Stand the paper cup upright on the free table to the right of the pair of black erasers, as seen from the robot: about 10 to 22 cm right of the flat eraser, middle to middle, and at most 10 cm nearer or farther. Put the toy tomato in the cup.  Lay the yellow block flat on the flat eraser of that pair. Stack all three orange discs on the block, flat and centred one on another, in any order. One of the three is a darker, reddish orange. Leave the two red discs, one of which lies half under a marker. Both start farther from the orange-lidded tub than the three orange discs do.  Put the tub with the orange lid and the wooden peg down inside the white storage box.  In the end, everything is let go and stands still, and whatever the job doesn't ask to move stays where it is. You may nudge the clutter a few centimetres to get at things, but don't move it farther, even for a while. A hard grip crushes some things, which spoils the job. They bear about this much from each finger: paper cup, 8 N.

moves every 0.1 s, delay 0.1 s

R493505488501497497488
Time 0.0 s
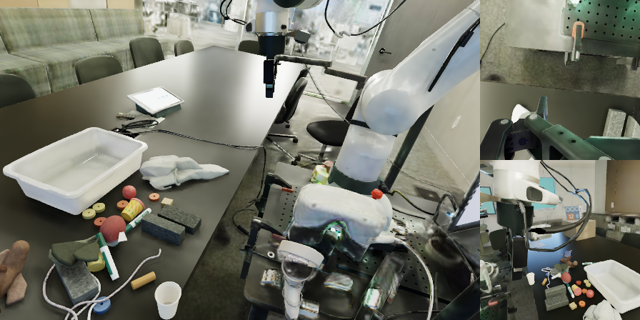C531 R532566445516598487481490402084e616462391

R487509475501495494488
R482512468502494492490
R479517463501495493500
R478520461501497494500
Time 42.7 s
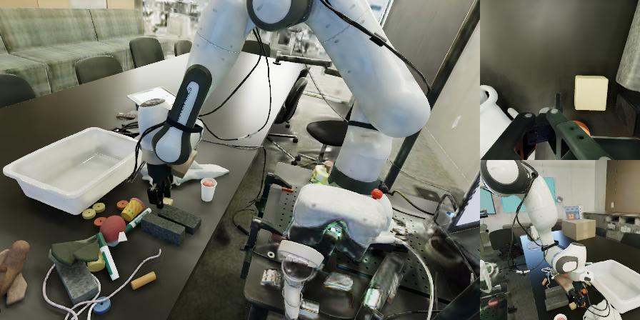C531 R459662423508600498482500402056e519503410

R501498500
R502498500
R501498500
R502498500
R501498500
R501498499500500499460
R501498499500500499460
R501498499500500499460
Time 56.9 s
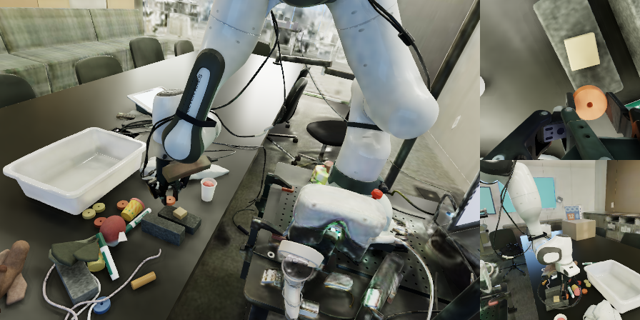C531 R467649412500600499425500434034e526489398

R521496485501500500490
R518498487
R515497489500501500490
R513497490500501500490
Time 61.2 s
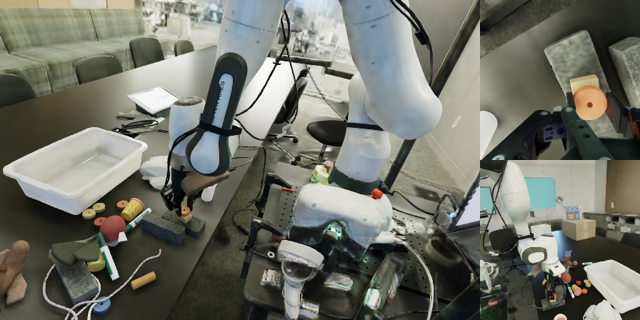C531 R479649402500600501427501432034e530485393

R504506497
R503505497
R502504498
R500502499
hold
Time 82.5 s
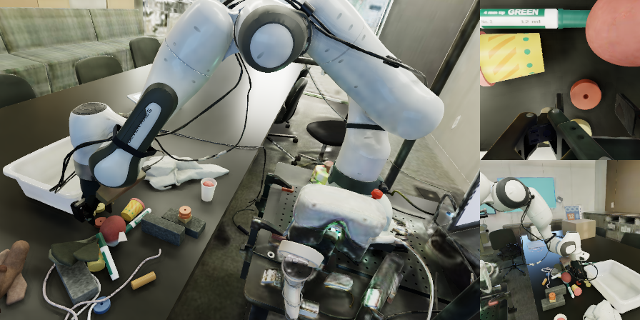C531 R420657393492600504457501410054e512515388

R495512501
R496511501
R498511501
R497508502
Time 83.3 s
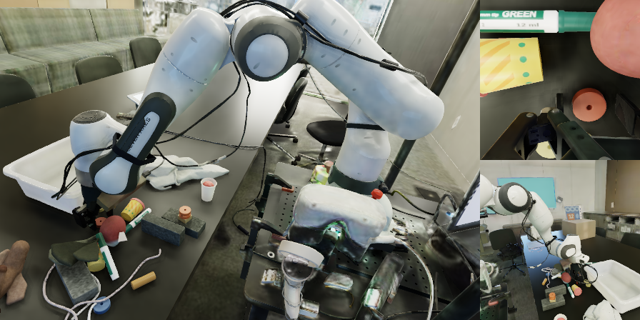C531 R421661393493600505457501410054e511519387

R496502501
R496502501
R497502501
R498502501
hold
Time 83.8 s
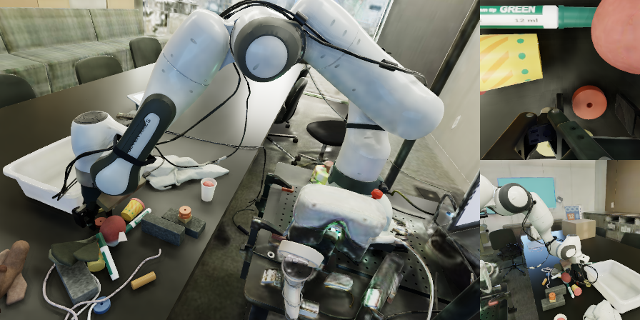C531 R420662394491600505457500410054e511519388

hold
hold
hold
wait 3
R501499500500499500460
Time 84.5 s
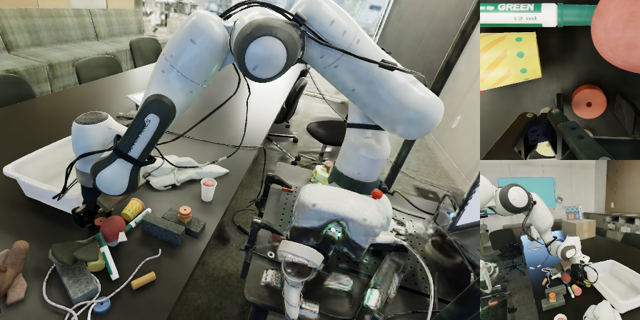C531 R419662394491599504457500410054e511520388

R501499500500499500460
R501499500500499500460
R501499500500500500460
R501500500500500500466
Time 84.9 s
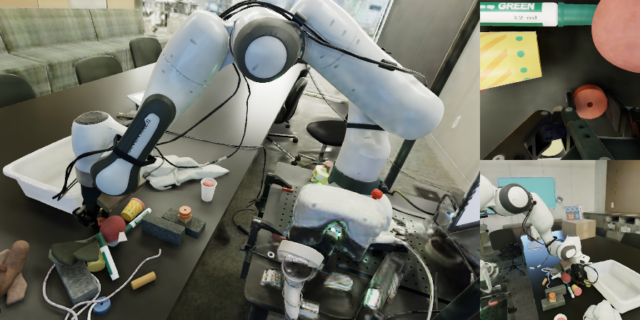C531 R419662394491599504458500409034e511520388

R501500500500500500466
R501500500500500500466
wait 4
R505477500500501500490
R509454499500502500490
R518434500500505499490
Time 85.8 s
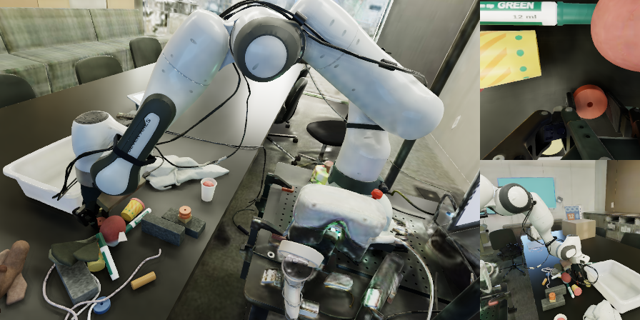C531 R419661394490599504458499409034e512518388

R528421500501507499490
R544433502501508497490
R557451504501508496490
R566467505501508496490
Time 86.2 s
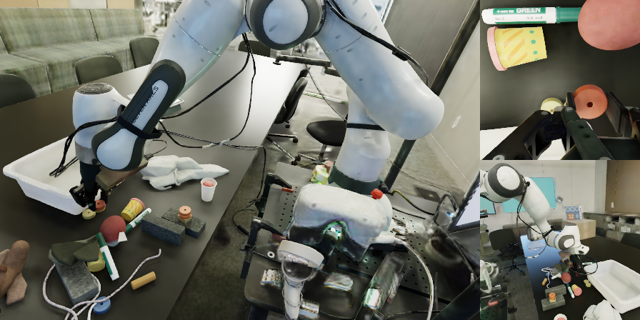C531 R421643394488599503455497411034e517504388

R553480505502507497490
R551486506502507498490
R550490506502507499490
R554491507501507500490
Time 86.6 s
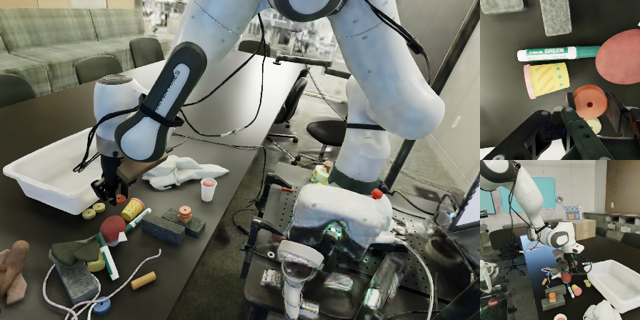C531 R436639395491600504451499413034e523493388

R543491506501506500490
R545490506501507500490
R546489506501507500490
R551489506501508500490
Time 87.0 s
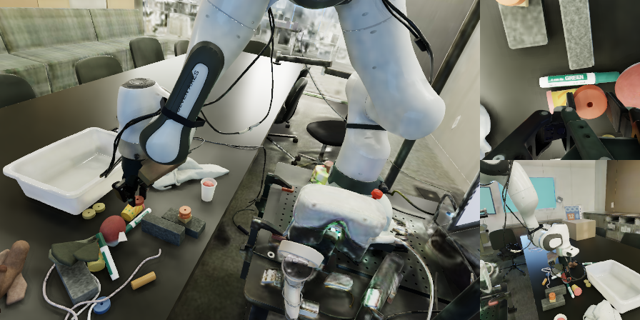C531 R448639397492600505449500414034e527488388

R541489504501507500490
R542489504500507501490
R544489505500507501490
R549490506500507501490
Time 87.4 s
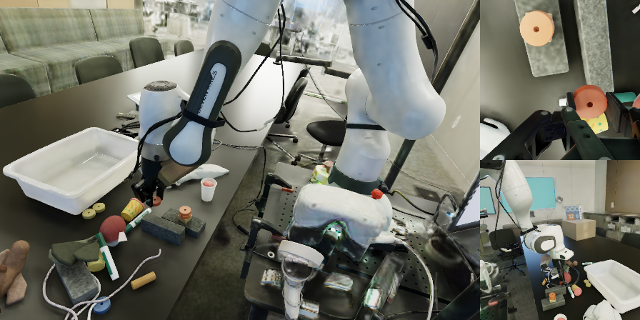C531 R459639398492600505446500416034e531483388

R540490505501506500490
R536495504501507500490
R531498503500507501490
R528501502500507501490
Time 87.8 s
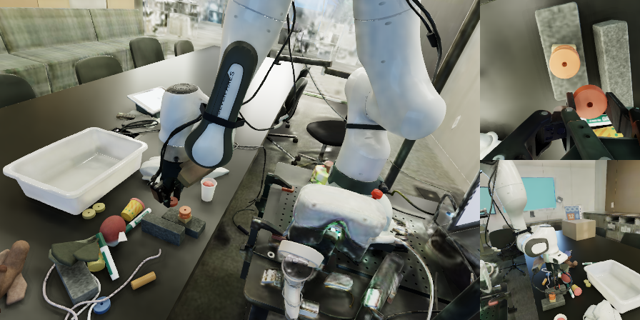C531 R471639400492600506443501418034e534480389

R525502502500507501490
R521501501500507501490
R516500500500506501490
R510498499500505501490
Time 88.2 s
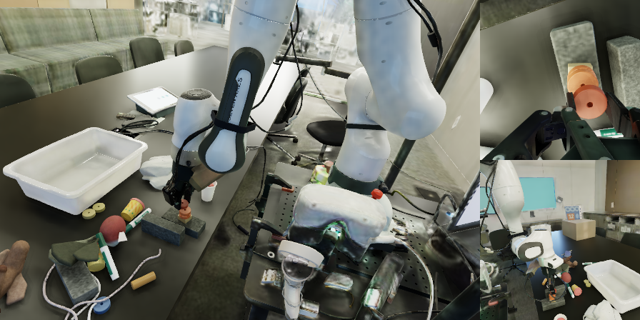C531 R478642401492599506441501419034e535480388

R506500498500505501490
R502502498500505501490
R501504498500504500490
R500507499500504500490
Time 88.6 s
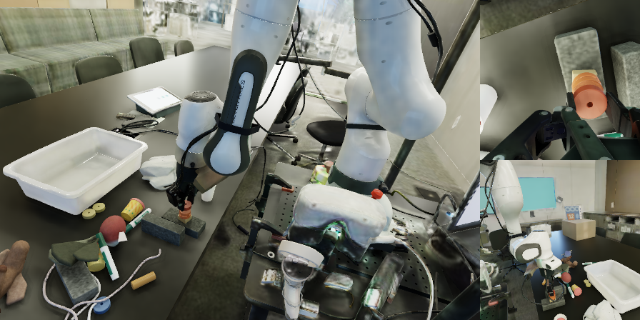C531 R480642401492599507440501420034e535480388

R500509500500504500490
R499507500500504501490
R498505500500504501490
R497503501500504501490
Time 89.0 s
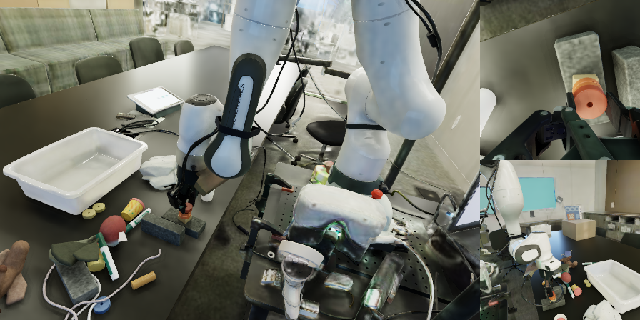C531 R481644401492599507441501420034e534481388

R497502501499504500490
R497501501499505500490
R496501501500504500490
R496500501500504500490
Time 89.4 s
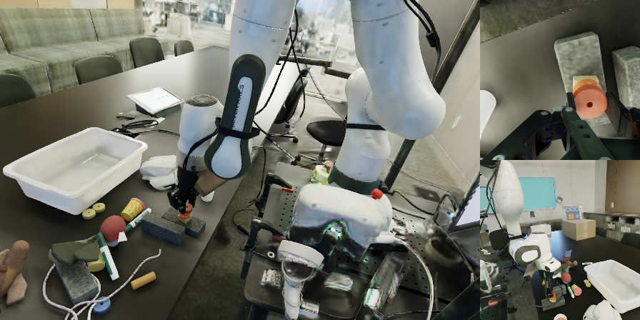C531 R481644401492599506439500420034e533481388

R497501500
R498501500
hold
hold
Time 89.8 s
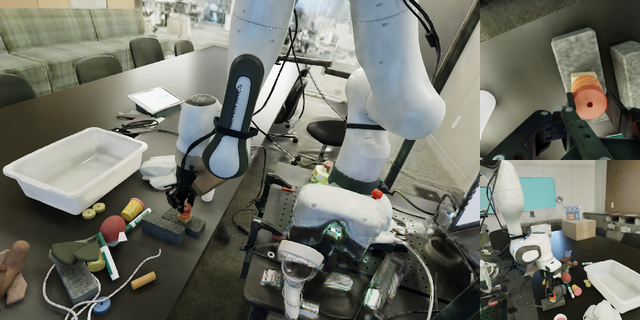C531 R480644401492599506437500422034e533481389

hold
hold
hold
hold
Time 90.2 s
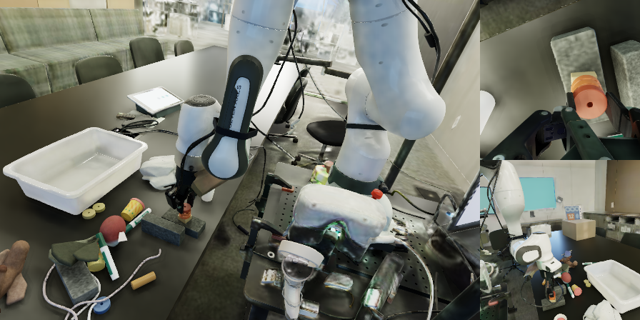C531 R480645401492599507437500422034e533482388

hold
hold
hold
hold
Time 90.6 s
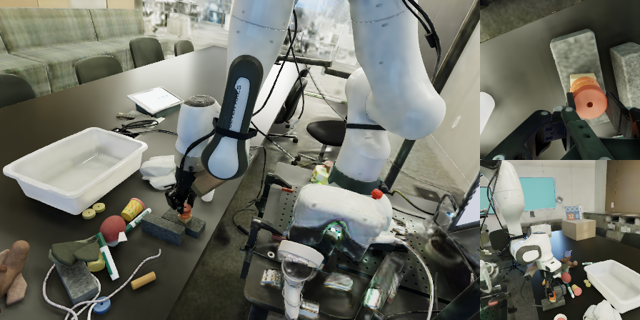C531 R480645401492600507437500422034e533482388

hold
hold
hold
hold
R501499500500499500540
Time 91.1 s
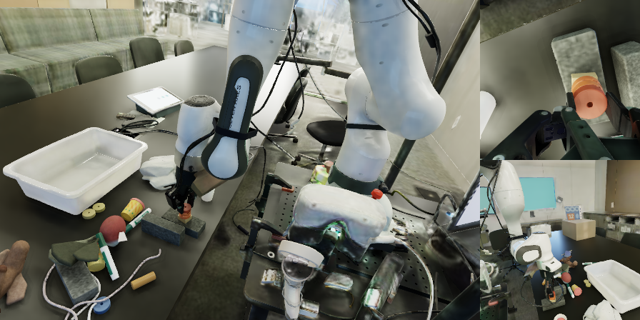C531 R480645401493599507437501422034e533482388

R501499500500499500540
R501499500500499500540
R501499500500499500532
R501499500500499500522
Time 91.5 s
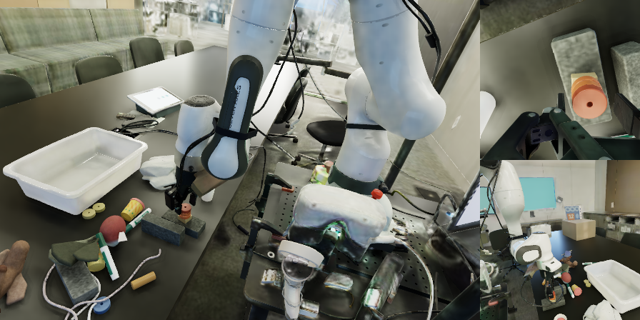C531 R480645401493599507437501422056e533482388

R501499500500499500513
hold
hold
hold
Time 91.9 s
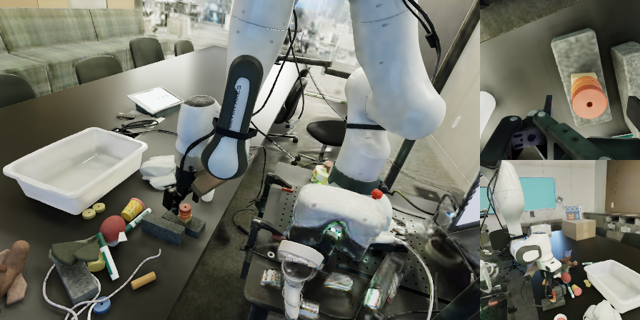C531 R480645401493599507437501422074e533482388

hold
hold
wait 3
R501485489501502502500
R501471479502504503500
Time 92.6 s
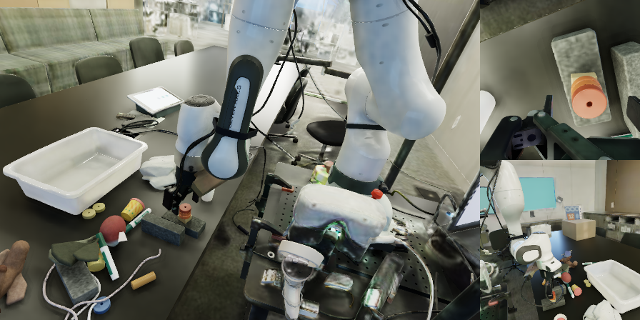C531 R480644401492599507438501422074e534481387

R498472464502506503500
R496478453502507502500
R494487452501507502500
R492495455501508502500
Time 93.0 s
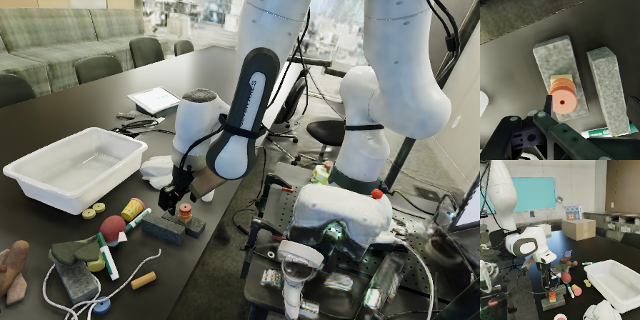C531 R479637391490599509437501423074e540477379

R489500458502508502500
R485502461502508502500
R482504459503508503500
R480506458503508503500
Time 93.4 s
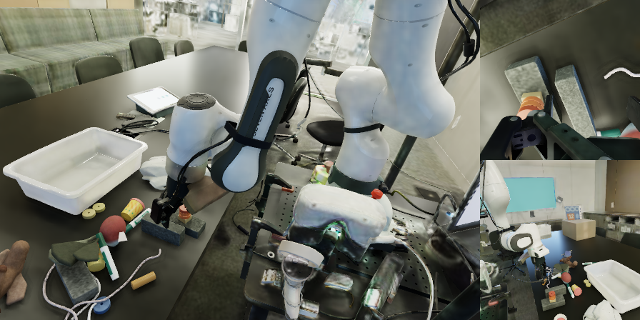C531 R478635377489599511434501425074e545477370

R480508459503508503500
R479510459504508503500
R478511458504508503500
R478511460504508503500
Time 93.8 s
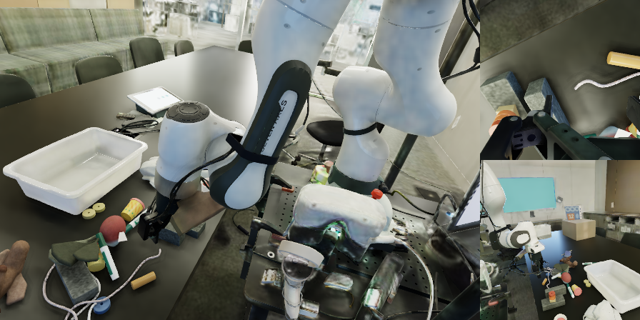C531 R475634364487598513430500428074e548479362

R476519461504508503500
R475526464504509504500
R475531469504509504500
R479528480504507503500
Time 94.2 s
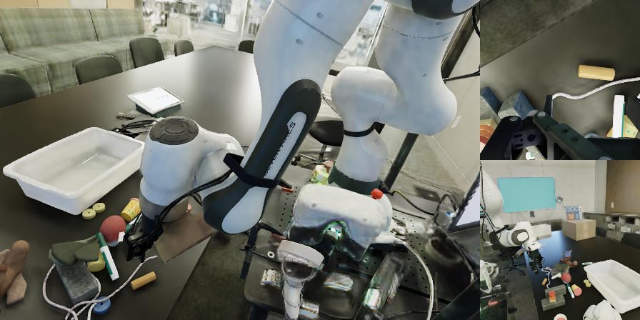C531 R471636351486598516427500432074e549483353

R482530490504506503500
R484530498503506503500
R486530501502506502500
R487528501502505502500
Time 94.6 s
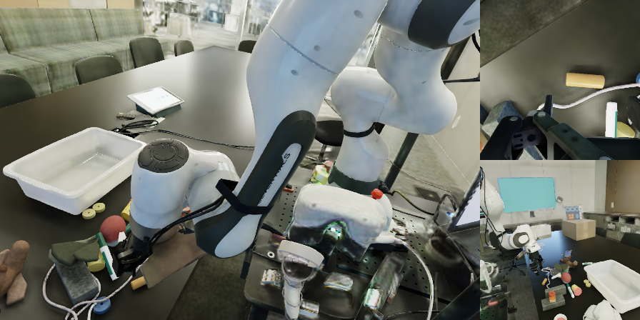C531 R468642348485597519424501435074e548490347

R487526500501505503500
R488524499501505503500
R489523498500504503500
R489523497500504503500
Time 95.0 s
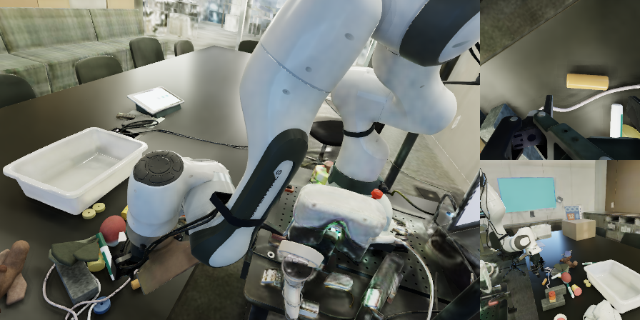C531 R467646349485596522423502436074e546494345

R490523497499504503500
R490522497499504503500
R491519496499503503500
R492517496499503503500
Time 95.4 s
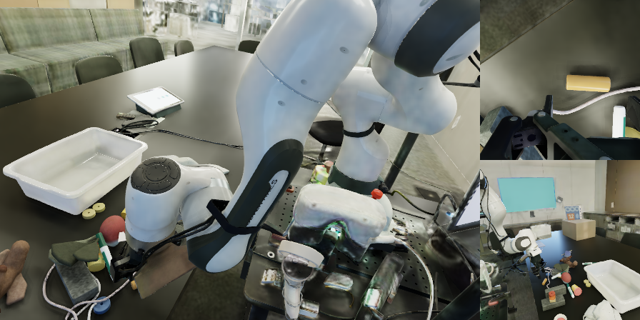C531 R466648349485596523422503437074e545496343

R492515495498503503500
R493514495498503503500
R493513495498503503500
R493513495498503503500
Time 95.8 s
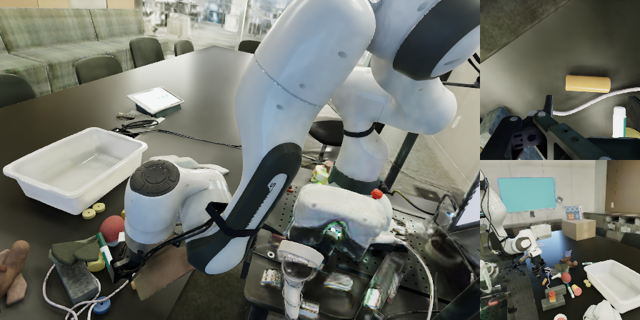C531 R466649349485596523422503438074e545497343

R494512497499502502500
R495510499
R496505500
R498501500
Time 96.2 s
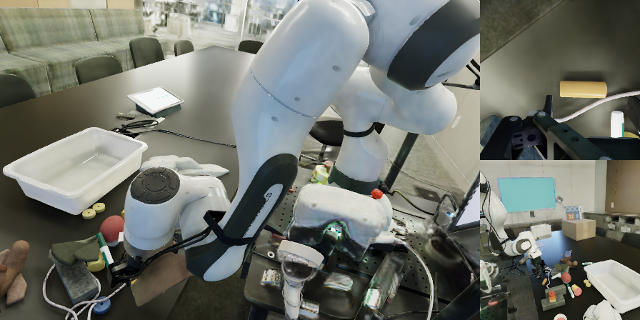C531 R465652348483596523421501439074e544500342

hold
R501497499
R502497499
R502498500
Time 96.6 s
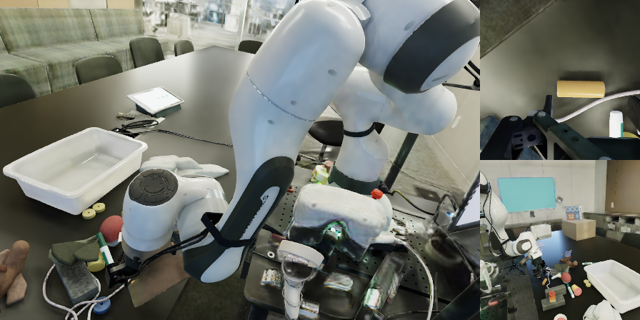C531 R464653348483596523421500439074e543501342

R502498500
R502498500
R502498500
R502498500
R502498500
R502506501
R501512502
R500517503
R498519505
R496520506
R494519505
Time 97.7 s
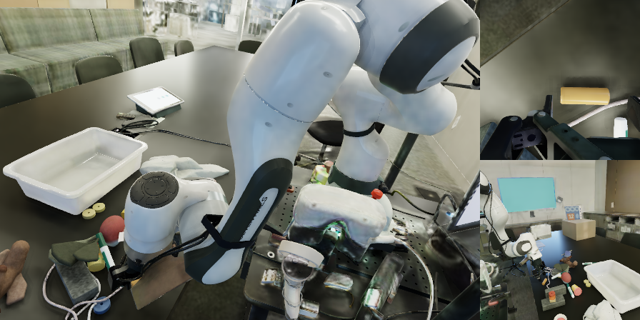C531 R465655348484596522420501440074e542502342

R493519503
R493516502
R494516503
R495516504
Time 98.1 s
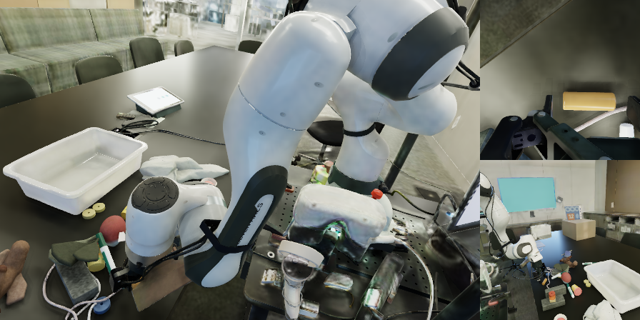C531 R465658349484596522420501440074e540504342

R495513503
R495511503
R494509502
R494508501
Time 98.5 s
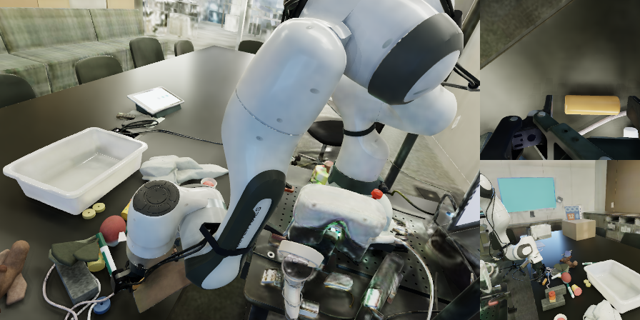C531 R466660350484596522420501440074e540505342

R494508501
R495508502
R495507502
R497505502
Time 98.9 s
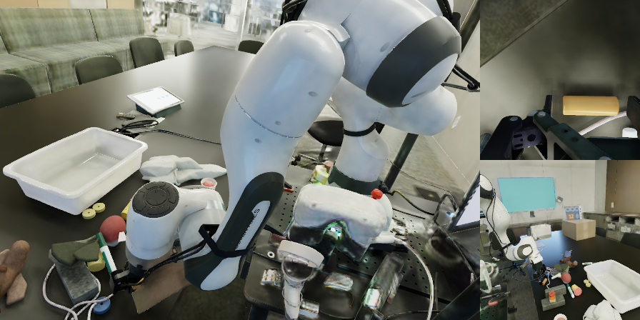C531 R465661350484596522420500440074e539506341

R498503501
hold
hold
R500498499
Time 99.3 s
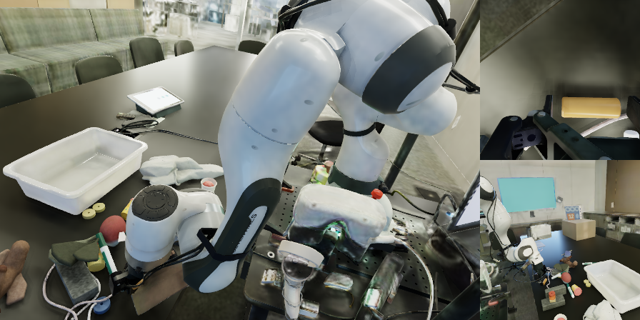C531 R464662350483596523421500439074e539508341

R501498500
R501498500
R501498500
R501498500
R501498500
R501498500
R501498500
R501498500499500500460
R501498500499500500460
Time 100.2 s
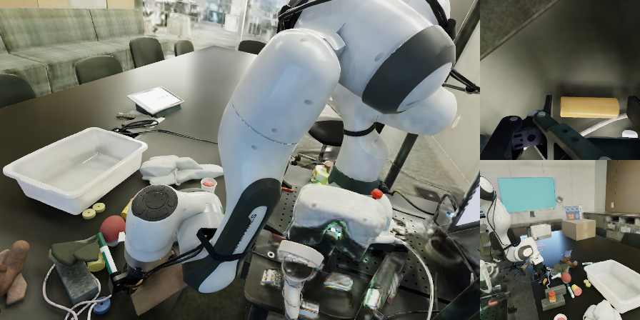C531 R464662350483596523421500439072e539508341

R501498500499500500460
R502499500500500500460
R502499500500500500460
R503500500500500499460
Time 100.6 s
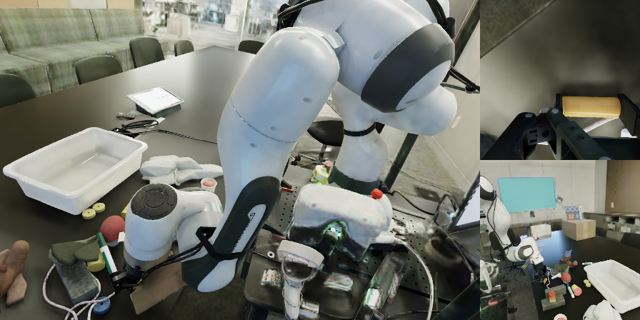C531 R464662350483596522421500439056e538508341

R503500500500500500460
R502499501
hold
hold
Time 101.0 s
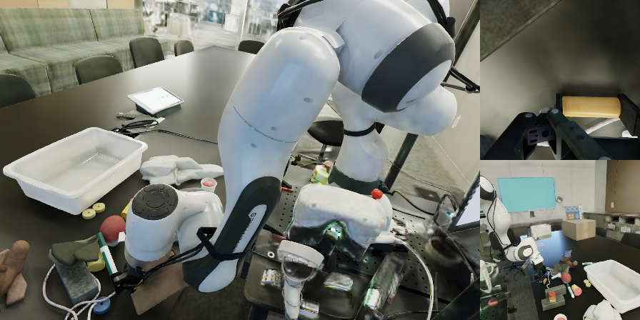C531 R464662350483596522421500439056e539508341

hold
R504477498500498500490
R508455496500497500490
R509434496499495500490
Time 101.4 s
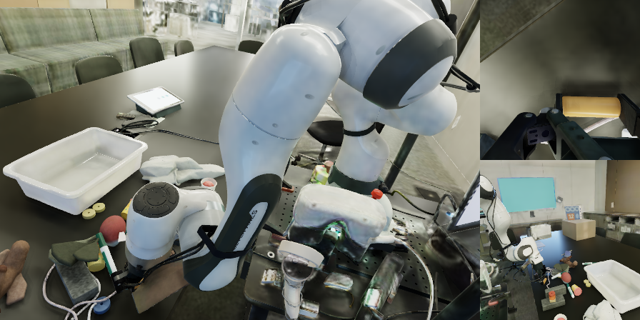C531 R464660350483596521421500439056e540505342

R511420496500494499490
R511417502500493498490
R508418509500492497490
R499438521501492497490
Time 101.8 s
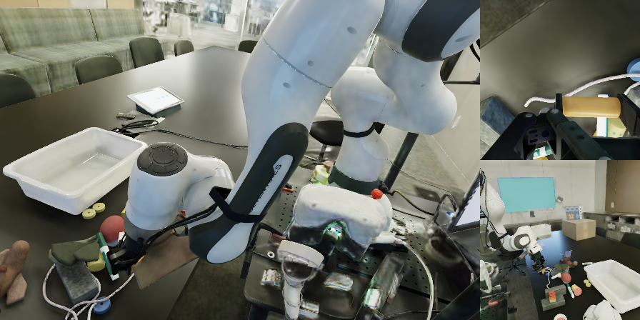C531 R463639348479596518425496434056e547491347

R489457531501493497490
R481473537502494497490
R484487529502495497490
R479494530502496498490
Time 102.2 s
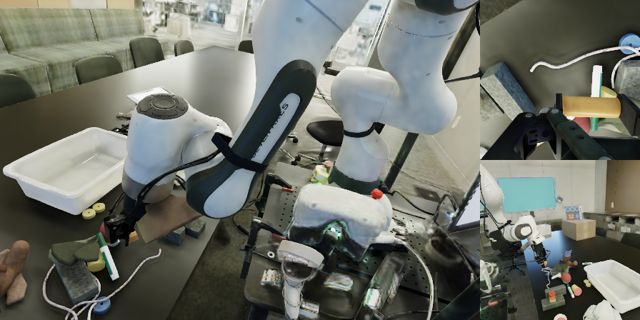C531 R460625355479597515429495429056e551480356

R475498529502495498490
R469499530502495498490
R471499523501496499490
R468500524501496499490
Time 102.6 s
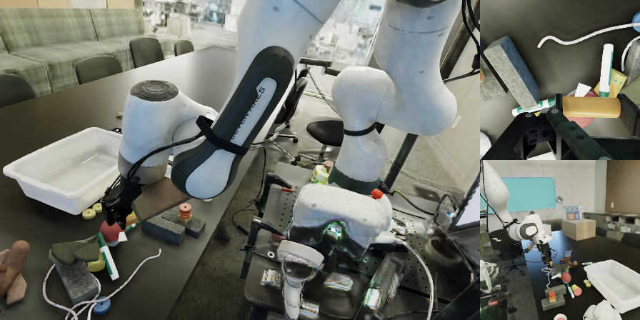C531 R455624365480597514432496427056e547480361

R466501525501495499490
R462503529502495499490
R468504523502496499490
R467506525502496498490
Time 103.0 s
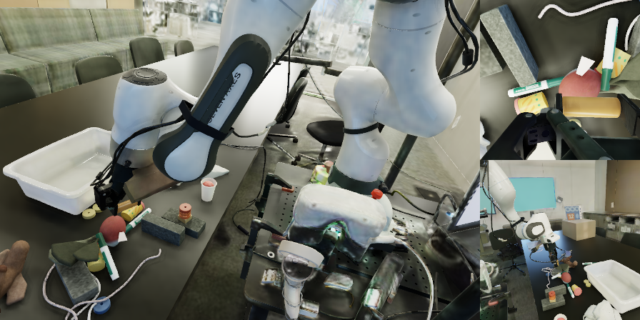C531 R447623373478597512435495424056e542480366

R466508526502496498490
R462509530502496498490
R469509524502497497490
R468510525501497497490
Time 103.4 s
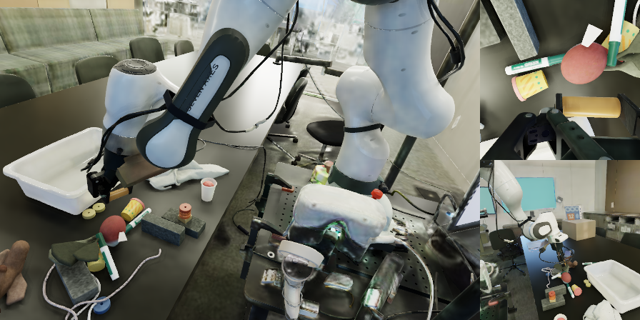C531 R439622381477597511438494422056e537482371

R466510526501496497490
R462510529501496497490
R469510523501497497490
R468511524500497497490
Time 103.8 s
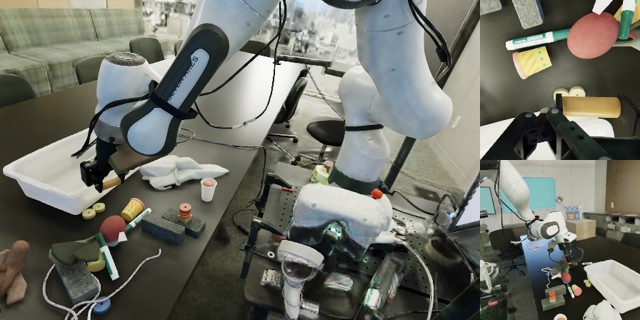C531 R431622390477597510441494419056e532485376

R466511525500496497490
R462511528500496497490
R469512523500497497490
R468513524500497497490
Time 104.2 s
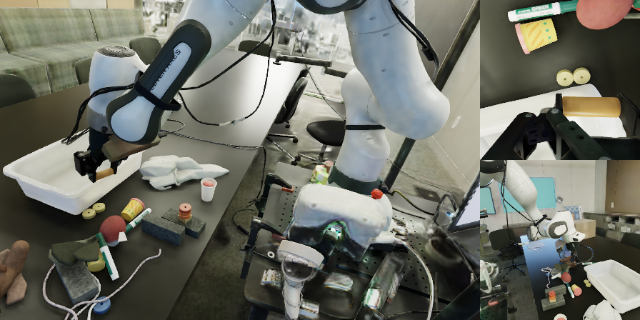C531 R423621399476597509444494417056e528488381

R466513524500497497490
R462513528499496497490
R468513522499497498490
R467514524499497498490
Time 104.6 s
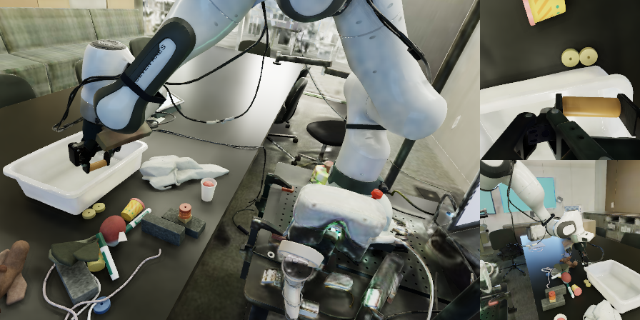C531 R415621407476597508447494415056e524493387

R467514525499496497490
R463514528499496497490
R469514521500497497490
R468518523500497497490
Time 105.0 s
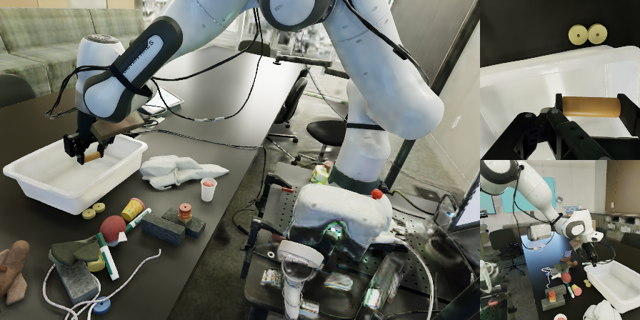C531 R407621416476597506450493414056e520498392

R466522523499496497490
R463525527499495497490
R469524521499496497490
R474535517499496498490
